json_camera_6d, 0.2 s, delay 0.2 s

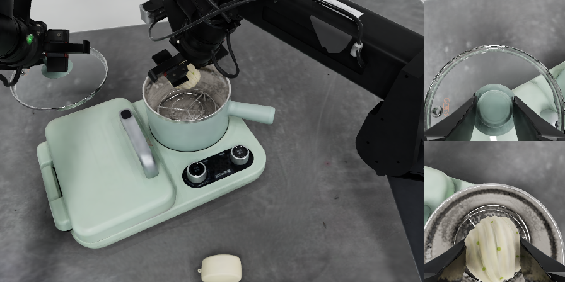R -50 -118 660, -31 29 91, 73 -54 42, 44. L -250 -128 596, 3 -3 100, 100 4 -3, 30. Camera 620, 0 -61 -79
{"right": {"position": [-0.050, -0.118, 0.660], "rotation": [-0.609, -0.792, 0.042, 0.731, -0.540, 0.417], "gripper": 0.044}, "left": {"position": [-0.250, -0.128, 0.596], "rotation": [0.035, -0.999, -0.027, 0.999, 0.035, -0.031], "gripper": 0.030}}

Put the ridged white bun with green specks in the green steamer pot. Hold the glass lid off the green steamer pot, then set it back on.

{"right": {"position": [-0.063, -0.107, 0.694], "rotation": [-0.611, -0.791, 0.024, 0.725, -0.547, 0.418], "gripper": 0.000}, "left": {"position": [-0.250, -0.128, 0.597], "rotation": [0.035, -0.999, -0.025, 0.999, 0.036, -0.031], "gripper": 0.000}}
